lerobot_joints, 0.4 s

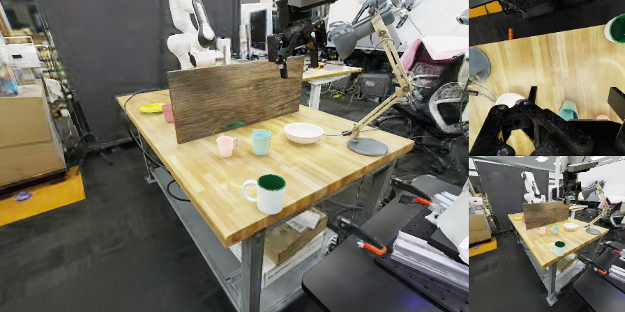R joints -2 -14 15 -134 -5 114 26, 426 69 326, -10 -18 -98, 21 96 -20, 87. Camera 15 567 439, 71 -50 -49, -59 -81 -2
{"j1.pos": -2.3, "j2.pos": -14.2, "j3.pos": 15.3, "j4.pos": -134.4, "j5.pos": -5.5, "j6.pos": 113.5, "j7.pos": 26.2, "grip.pos": 99}

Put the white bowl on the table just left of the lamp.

{"j1.pos": -4.4, "j2.pos": -7.9, "j3.pos": 13.8, "j4.pos": -135.6, "j5.pos": -10.4, "j6.pos": 122.1, "j7.pos": 22.9, "grip.pos": 99}
